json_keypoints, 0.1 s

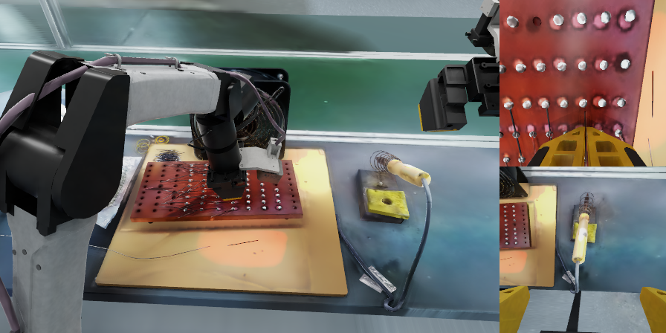R 277 -272 314, 47 1 -88, 3 -100 0, 93. L 365 39 64, 1 -14 -99, -100 -9 0, 0. Camera -72 -14 573, 71 4 -71, 5 -100 0
{"right": {"points": [221.1, -273.3, 420.4, 275.7, -216.0, 314.0, 278.6, -328.9, 314.6]}, "left": {"points": [363.6, 55.6, 182.6, 355.0, 38.4, 63.7, 374.9, 40.2, 63.7]}}

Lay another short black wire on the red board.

{"right": {"points": [221.1, -273.3, 420.4, 275.6, -215.4, 314.0, 278.5, -329.4, 314.6]}, "left": {"points": [363.6, 55.4, 182.6, 346.2, 37.5, 63.7, 384.1, 40.7, 63.8]}}
